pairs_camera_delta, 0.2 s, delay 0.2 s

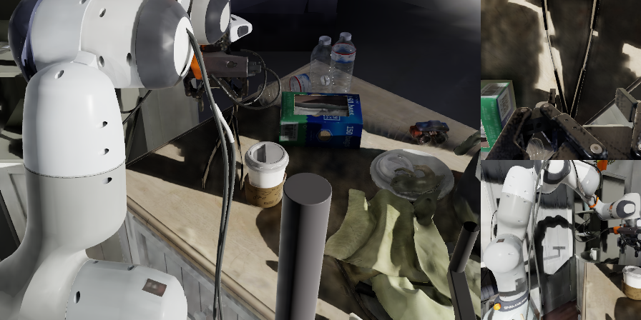R -49 -118 1273, 6 75 65, -100 -1 10, 74. Camera 836, 0 -78 -63

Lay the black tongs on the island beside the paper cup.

position x=+18 y=-27 z=+62 rotation rx=-2.3 ry=-2.7 rz=+1.9 grip=-1
